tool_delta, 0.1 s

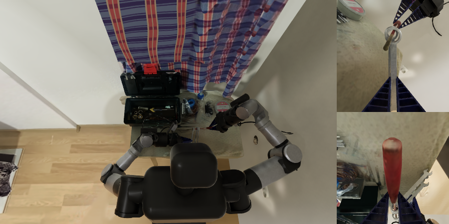R 254 1040 386, -40 92 -1, 2 0 -100, 17. L 132 1088 322, 98 20 9, 21 -69 -69, 11. Camera 1185, -1 90 43, 100 1 0

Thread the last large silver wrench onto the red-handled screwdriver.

R500500500500500500483 L500499506501500502489
